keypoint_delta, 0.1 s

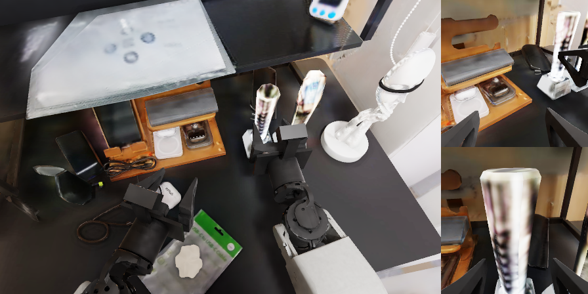R 103 445 323, -15 6 99, 99 0 15, 59. L -76 438 202, 34 12 93, 94 0 -34, 62. Camera 562, 0 85 53, 100 0 0

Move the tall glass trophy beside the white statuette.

R507503462493499497502498501 L500500500504500498496500502
